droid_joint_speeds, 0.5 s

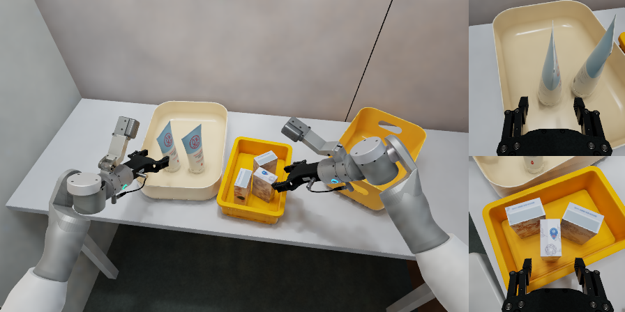R joints 55 40 -44 -89 27 59 47, 539 -88 128, 35 58 -74, 85 -52 0, 58. L joints -23 37 11 -102 -46 56 4, 586 261 125, 84 -23 -50, -27 -96 0, 61. Camera 69 1 762, 64 5 -76, 8 -100 0

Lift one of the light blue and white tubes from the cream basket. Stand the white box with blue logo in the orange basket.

[-0.02, -0.19, -0.12, 0.22, -0.01, -0.15, -0.14, 0.28, -0.24, -0.06, 0.29, 0.37, 0.05, -0.23, -0.03, 0.25]
